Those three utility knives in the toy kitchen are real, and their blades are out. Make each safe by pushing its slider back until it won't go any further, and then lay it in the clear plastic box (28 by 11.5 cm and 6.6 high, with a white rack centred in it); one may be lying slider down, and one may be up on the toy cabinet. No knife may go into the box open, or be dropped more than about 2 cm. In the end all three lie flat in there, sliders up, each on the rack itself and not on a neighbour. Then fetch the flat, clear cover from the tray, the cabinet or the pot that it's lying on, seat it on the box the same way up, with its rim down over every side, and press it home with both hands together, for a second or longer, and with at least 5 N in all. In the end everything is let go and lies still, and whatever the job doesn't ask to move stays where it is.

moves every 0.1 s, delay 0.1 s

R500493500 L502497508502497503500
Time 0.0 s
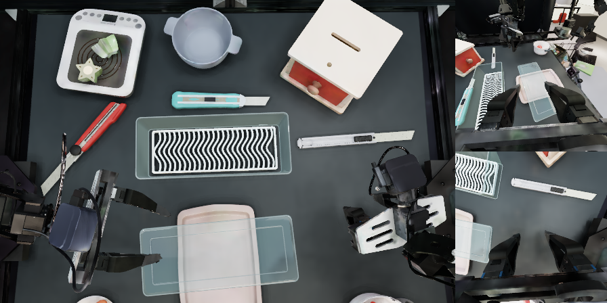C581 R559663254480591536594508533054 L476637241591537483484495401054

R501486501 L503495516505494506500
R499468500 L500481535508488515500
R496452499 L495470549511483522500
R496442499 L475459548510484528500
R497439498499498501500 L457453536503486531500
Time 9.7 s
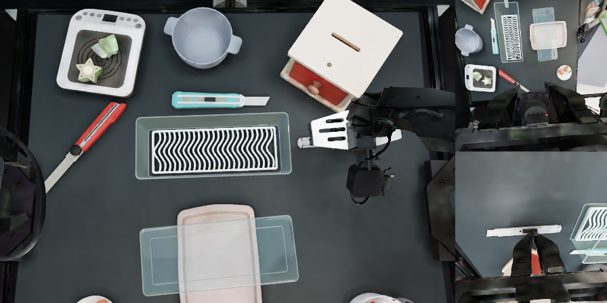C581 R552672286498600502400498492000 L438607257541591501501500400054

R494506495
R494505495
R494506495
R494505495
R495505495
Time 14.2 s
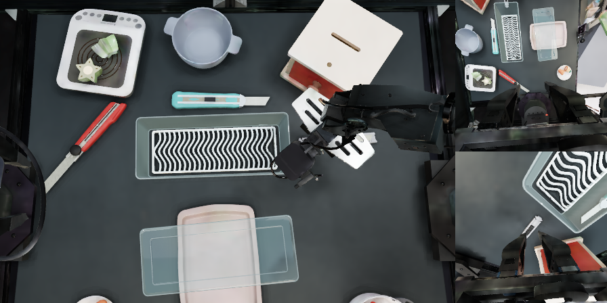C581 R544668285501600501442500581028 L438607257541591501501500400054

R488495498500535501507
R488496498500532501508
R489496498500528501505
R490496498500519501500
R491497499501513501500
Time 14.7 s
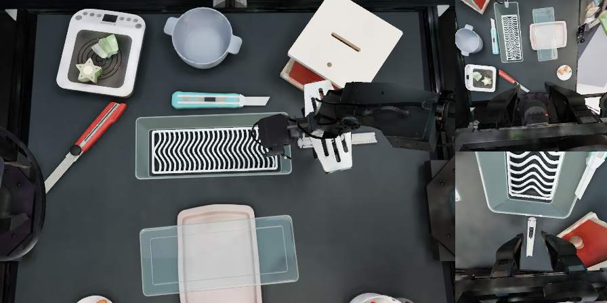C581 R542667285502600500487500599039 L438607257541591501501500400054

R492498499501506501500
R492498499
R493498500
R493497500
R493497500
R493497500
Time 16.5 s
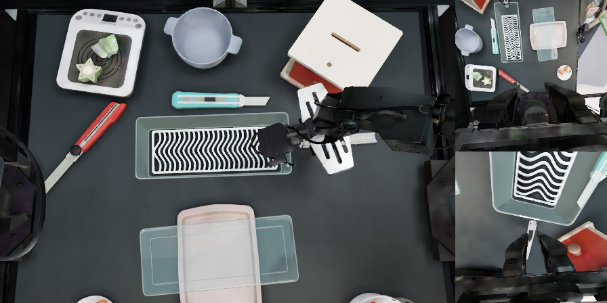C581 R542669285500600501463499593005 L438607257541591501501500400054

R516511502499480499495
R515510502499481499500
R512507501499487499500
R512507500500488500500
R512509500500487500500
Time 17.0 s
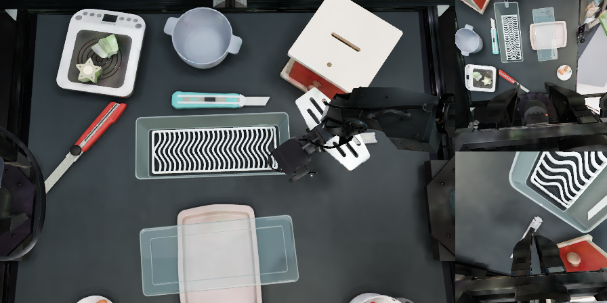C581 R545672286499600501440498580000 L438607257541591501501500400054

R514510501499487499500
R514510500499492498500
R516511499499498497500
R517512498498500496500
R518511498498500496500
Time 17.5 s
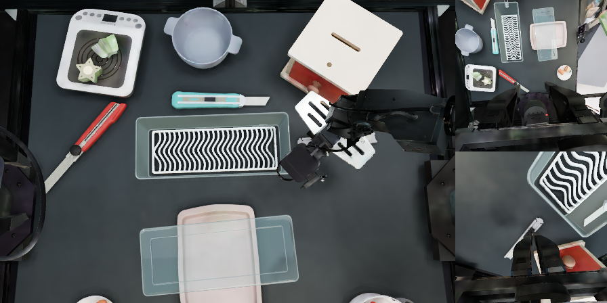C581 R544672286495600502430495571000 L438607257541591501501500400054

R518511498498500496500
R519512497498500495500
R517511498498501495500
R516511497498501495500
R514511497498501495500
R513511497498500495500
R512510497498500495500
R511510497498501494500
R510510497498501495500
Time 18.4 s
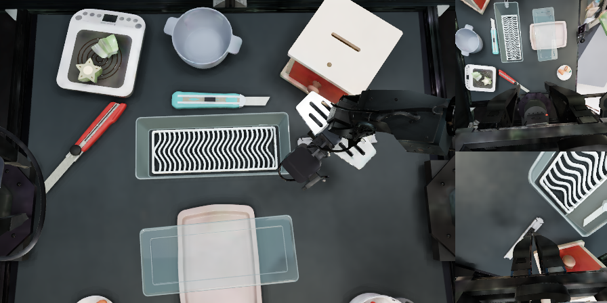C581 R544672286495600503430495571000 L438607257541591501501500400054

R510510497498501495500
R508510497498500496500
R507510496498500496500
R506510497498500496500
R506509497498500496500
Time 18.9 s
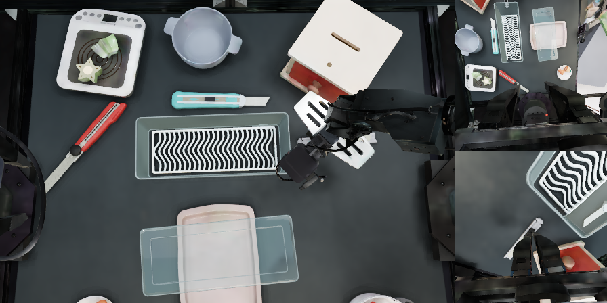C581 R544672286496600502430495571000 L438607257541591501501500400054

R508509497498501496500
R508509497499501496500
R509509497499500496500
R509509497498500496500
R500500500500500500500
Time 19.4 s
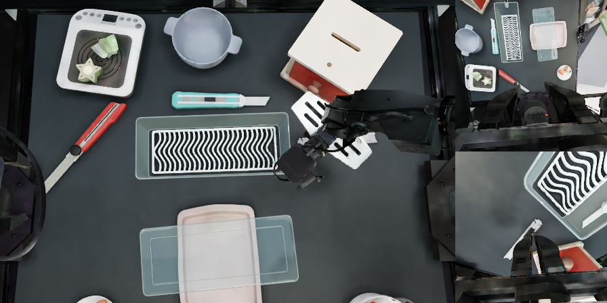C581 R543672286496600502430496571000 L438607257541591501501500400054

hold
R502502499
R502502499
R502502500
R503502499
R503502499
R503502499
R503502499
R503502499
R503502499
R503502499
R503502499
R503499499
R503496500
R502492499499507499514
R500488499499513499508
R498488499499521499515
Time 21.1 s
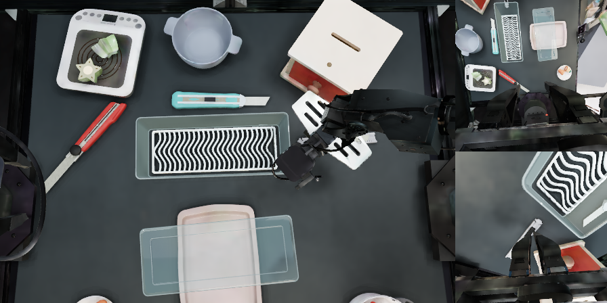C581 R543671286498600502436497577009 L438607257541591501501500400054

R496489500499527499510
R496490499499530499518
R496491499499531499512
R497493498499526499514
R497495499499522499509
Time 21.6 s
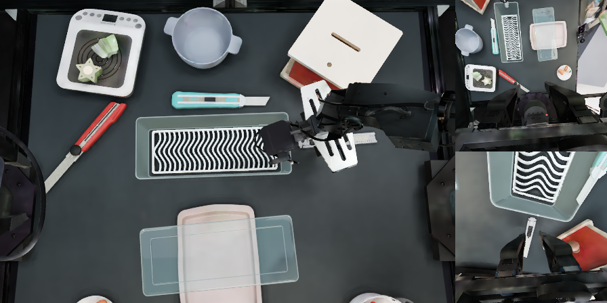C581 R542667285500600501477499597033 L438607257541591501501500400054

R498496499499515499507
R499498499499510499500
R500499499499505500500
hold
hold
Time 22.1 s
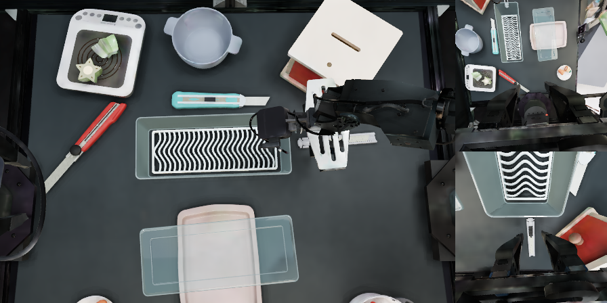C581 R541666285501600500491500600040 L438607257541591501501500400054

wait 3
R501506500
R500512500
R501518500
R503523499501501499500
R504519499
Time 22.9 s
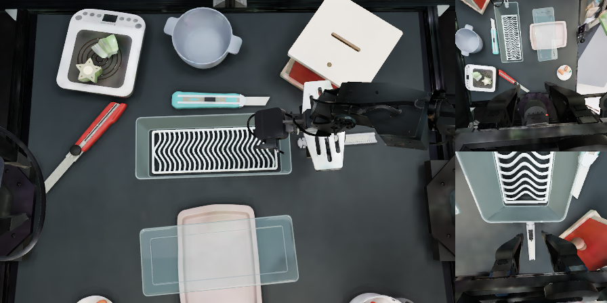C581 R540670285500600500493500600040 L438607257541591501501500400054

R503514499
R503509498500499499494
R503505498500499499494
R504504498
R505503498
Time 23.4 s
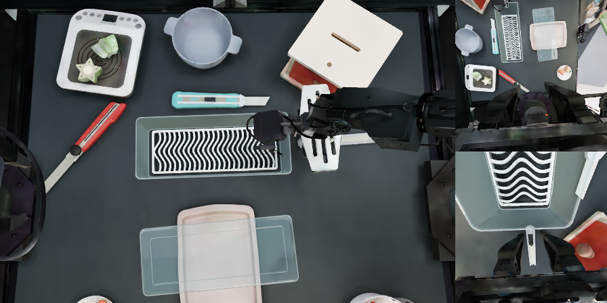C581 R540673286499600501493499600035 L438607257541591501501500400054

R505503498
R504503498
R502502499500499499494
R502502499500499499494
hold
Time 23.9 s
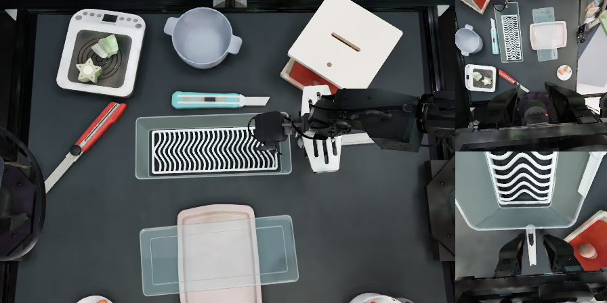C581 R541674285500600501493499600029 L438607257541591501501500400054

hold
hold
hold
R499500500500500500471
R500500499499500500471
R500500500500500500481
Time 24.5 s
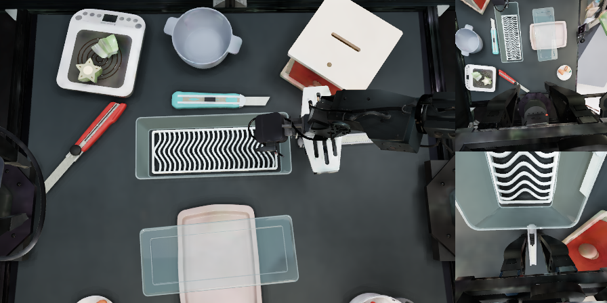C581 R541674285501600501493499600020 L438607257541591501501500400054

R500500500500500500481
R500500500500500500481
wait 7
R500494500
R500488500
R499472500
R496457502
R489446503501501503490
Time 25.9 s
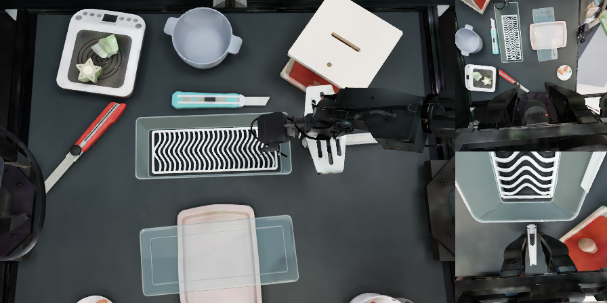C581 R543670285504600500493500600020 L438607257541591501501500400054

R485441503501502503490
R465450502501505503490
R447460501501508503490
R431476500500509502490
R425487500500508502490
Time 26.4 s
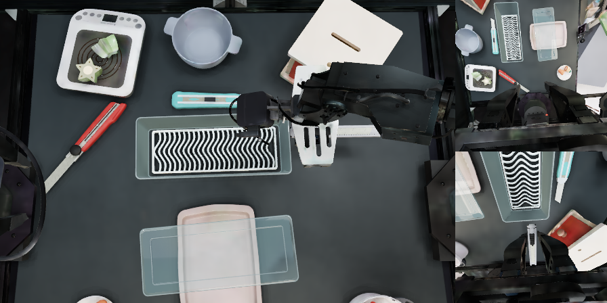C581 R531652285502600500499500600020 L438607257541591501501500400054

R422493500500509502490
R421494500501509502490
R421494501501509502490
R422494500501509503490
R433500501501509503490
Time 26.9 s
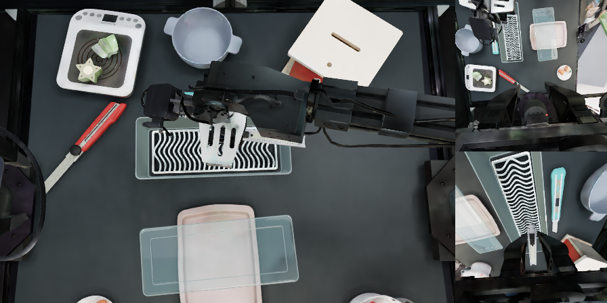C581 R498652285503600500513500599020 L438607257541591501501500400054

R444505500501508503490
R462506500501505503490
R475503500501503504490
R486496501501502504490
R491490501501502504490
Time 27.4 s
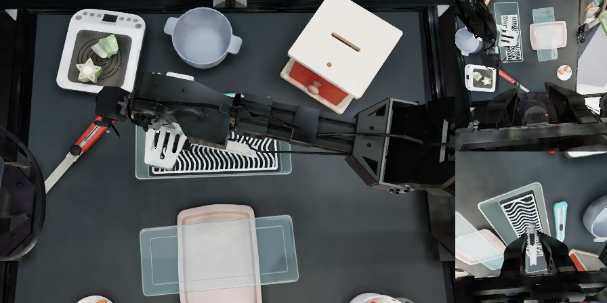C581 R480659285504600500522500598020 L438607257541591501501500400054

R494487501501501503490
R494486501501501503490
R495487500501501503490
R494487500501501504490
R495488500501500503490
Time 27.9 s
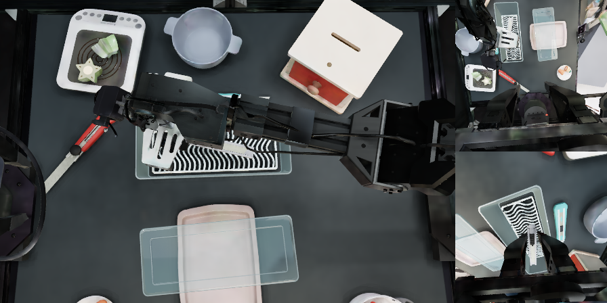C581 R480660285503600500523500597020 L438607257541591501501500400054

R496488501500500503490
R498490501
R499493501
R500494501
R500495501
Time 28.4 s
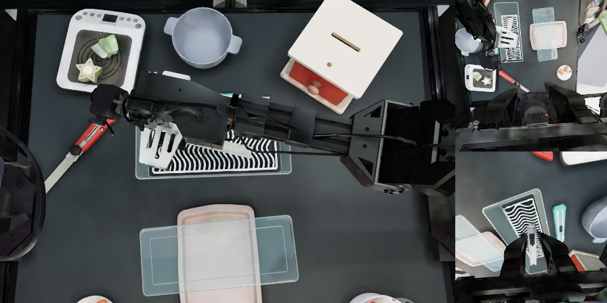C581 R479657285501600500523500597020 L438607257541591501501500400054

R500498500
hold
hold
R502505500501499500490
R504508501
R504519499
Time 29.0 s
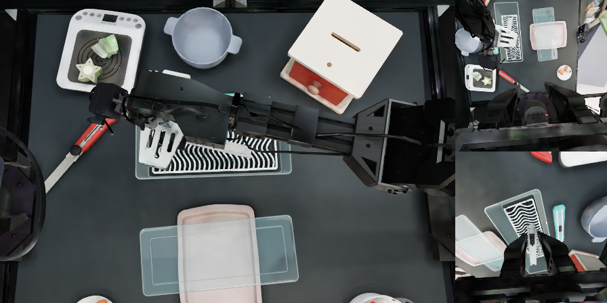C581 R479658285500600500523500597020 L438607257541591501501500400054

R504528500
R503531499
R502529500
R502523501
R503521500
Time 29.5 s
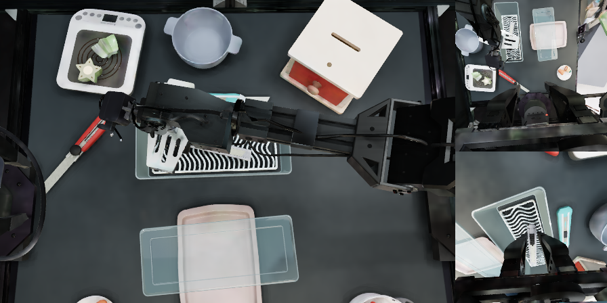C581 R479666284499600501522500597021 L438607257541591501501500400054

R504520500
R504519500500499497490
R504515500500499497490
R505515500500499497490
R505515500500499497490
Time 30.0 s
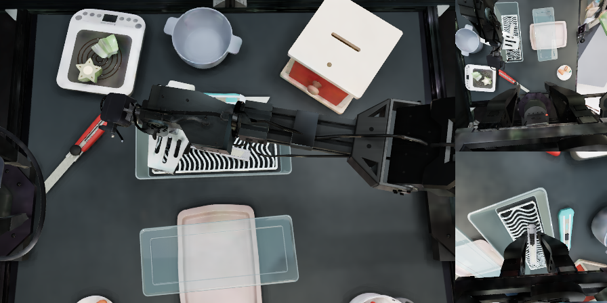C581 R479667285498600501522499597021 L438607257541591501501500400054

R505516499499499497490
R505514500500499497490
R504512500
R503509500
R501505500
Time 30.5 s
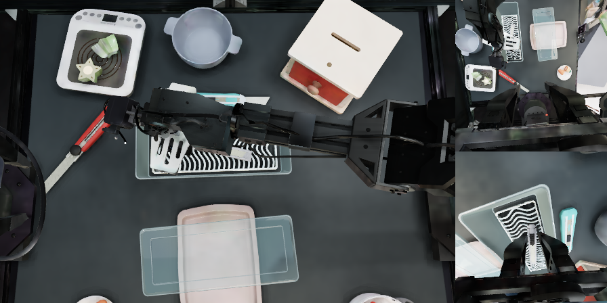C581 R480671285500600501522499598021 L438607257541591501501500400054

R501503500
hold
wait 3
R500500500500500499514
R500500500499500500507
hold
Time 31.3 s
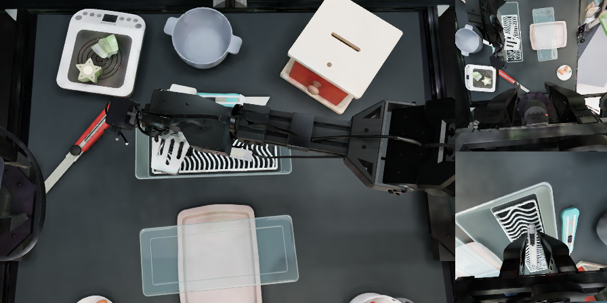C581 R480671284501600501521499598025 L438607257541591501501500400054

hold
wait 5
R499494500
R500489500
R499473500
R497459501
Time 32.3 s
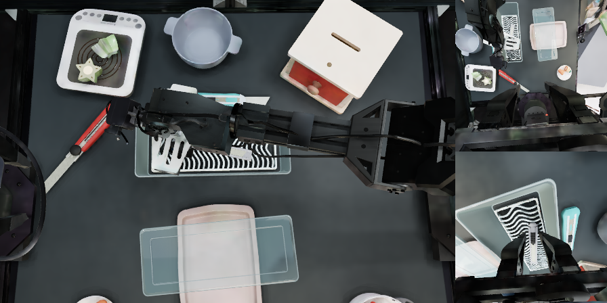C581 R481670285502600500522499598027 L438607257541591501501500400054

R498446498 L499507503500497500500
R500438496501499503500 L499514508500494500500
R514441482502496507500 L497532518500487501500
R527448469502494509500 L496546527500480502500
R538464455502492510507 L495557533500475503500
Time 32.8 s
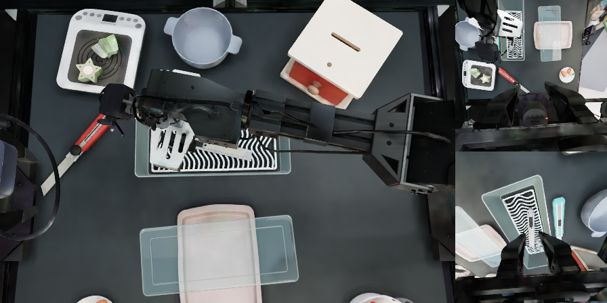C581 R486651282499600501520499598027 L438617261539592506515500401054

R546479447501491509507 L495562535499473503500
R551491445501492508511 L495564536499473503500
R553494446501493508507 L494564537499473503500
R554496448501493508511 L493564537499474503500
R554497448500493508508 L493563536499474503500
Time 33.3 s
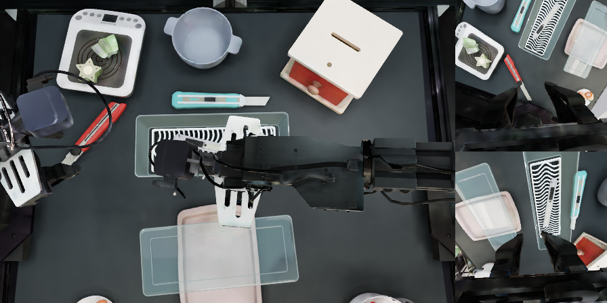C581 R507646260487599501508500600043 L436644276530593519554499416054

R553500449500493507511 L493555534500476503500
R553502450500493507507 L493547531500480503500
R548514455500493507500 L494531525500486502500
R544523460501492507500 L494520519500491501500
R531537472500493505500 L496509510500496500500
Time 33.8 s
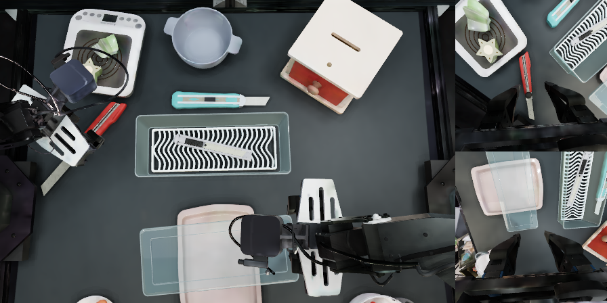C581 R529648239475597499498500600053 L435662289521594526576501435054

R521544481500494505500 L497504504
R513539490500496503500 L497502501
R510531493 L497502500
R507520496 L497501500
R506513497 L496501500
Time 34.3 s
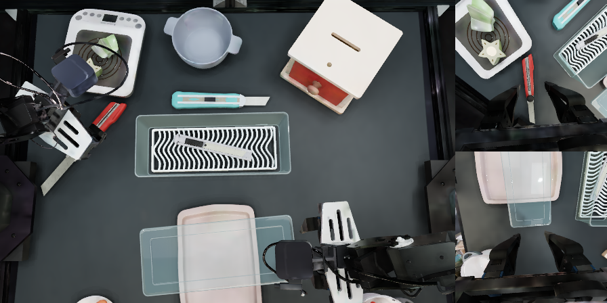C581 R533660234468595497492501600053 L435662290521594526577501436054

R505509497 L497501500
R505508498
R505508499
R504508498
R504506499
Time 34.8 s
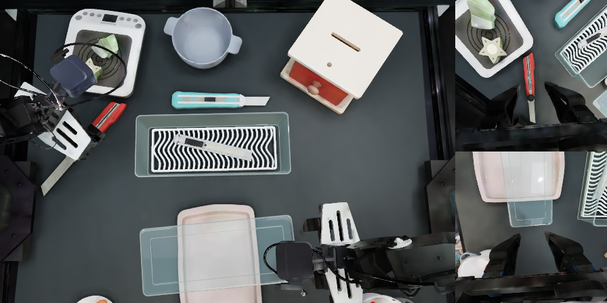C581 R534661234469595497492500600053 L434663290520595526577501436054

R502504499
hold
hold
hold
hold
L496502496499500501481
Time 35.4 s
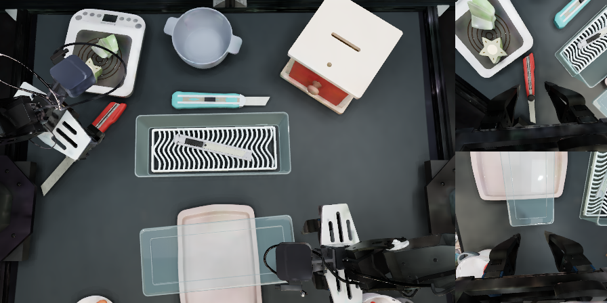C581 R535662234470595497492500600053 L434663290520594526577501436054

L492506492499500502481
L487510487498500502470
L483512482497500503479
L484510480497500502473
L484509481497500502482
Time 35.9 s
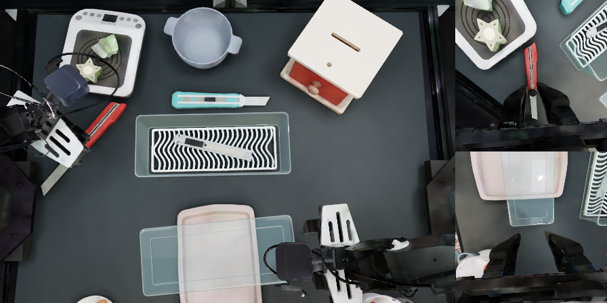C581 R535662234470595497492500600053 L428666285517596524577502436006

L487508484497500502495
L490507487498500502500
L493505490
L494505493
L495506494
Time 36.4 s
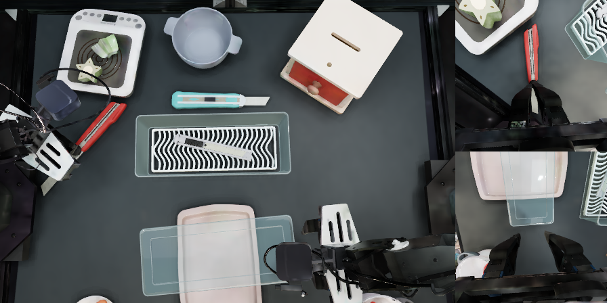C581 R535663234470595497492500600053 L423669280515596522577502436000

L496507495
L497507496
L497507496
L501507501
L506506506
